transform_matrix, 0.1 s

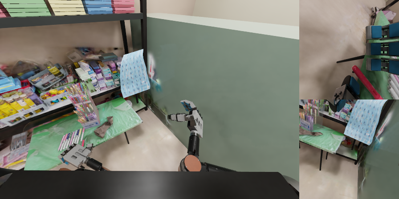R 532 -169 320, 40 72 -57, -63 66 40, 140, tips -102 -33 150, -162 -198 129, -134 -218 126, -104 -235 124. L 390 518 4, -12 32 -94, -15 93 33, 29, tips -100 68 134, -95 109 132, -68 122 129, -39 134 121. Base. Camera 127 -2 834, 73 0 -69, 0 -100 1
right matrix: -0.667 -0.629 0.399 0.532 -0.197 0.665 0.721 -0.169 -0.718 0.403 -0.567 0.320; gripper: 0.140; thumb: -0.102 -0.033 0.150; index: -0.162 -0.198 0.129; middle: -0.134 -0.218 0.126; ring: -0.104 -0.235 0.124
left matrix: -0.982 -0.146 -0.115 0.390 -0.176 0.932 0.316 0.518 0.061 0.331 -0.942 0.004; gripper: 0.029; thumb: -0.100 0.068 0.134; index: -0.095 0.109 0.132; middle: -0.068 0.122 0.129; ring: -0.039 0.134 0.121
base: 0.000 0.000 0.000

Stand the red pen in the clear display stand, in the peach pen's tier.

right matrix: -0.668 -0.629 0.398 0.532 -0.198 0.665 0.720 -0.169 -0.718 0.402 -0.569 0.320; gripper: 0.142; thumb: -0.102 -0.034 0.150
left matrix: -0.982 -0.150 -0.118 0.390 -0.180 0.933 0.312 0.518 0.063 0.327 -0.943 0.004; gripper: 0.005; thumb: -0.099 0.074 0.130; index: -0.084 0.091 0.118; middle: -0.053 0.097 0.105; ring: -0.028 0.110 0.095
